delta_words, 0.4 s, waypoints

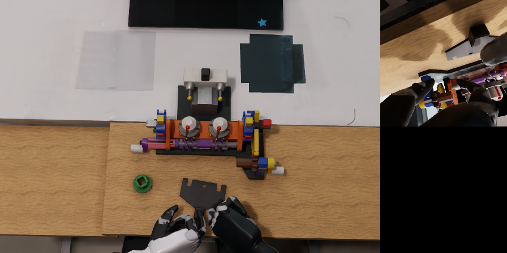R 83 1061 220, 7 68 73, -92 -23 31, 31, tips 10 92 162, 11 145 178, -5 100 117, -19 108 113, -38 117 111. L -8 1068 211, 14 37 92, 98 9 -18, 36, tips 10 99 159, 11 159 162, 26 112 111, 34 109 111, 57 108 108. Camera 1117, 0 94 35, 100 0 0

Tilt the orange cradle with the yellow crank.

R right 93 up 6 away 26 tipnear 16 cw 18 tipleft 25 open 6t500500500m500500500 L right 26 down 24 near 5 tipnear 2 ccw 2 tipright 1 close 3t500500500m500500500
